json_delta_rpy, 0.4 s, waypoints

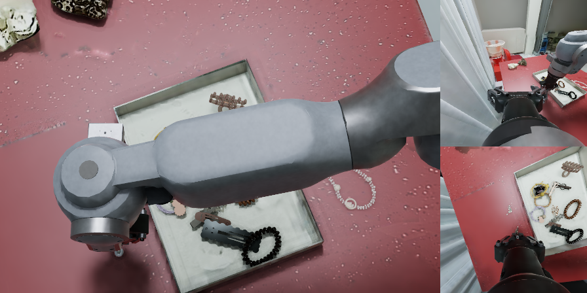R 325 160 24, 1 7 -100, -25 -96 -6, 9. L 300 345 213, 78 -21 -59, -27 -96 -2, 102. Camera 109 69 1021, 30 -8 -95, -26 -97 0

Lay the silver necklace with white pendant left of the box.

{"right": {"position": {"x": -1.1, "y": 1.3, "z": -13.5}, "rotation": {"roll": 0.1, "pitch": 0.5, "yaw": -0.1}, "grip": 0.22}}
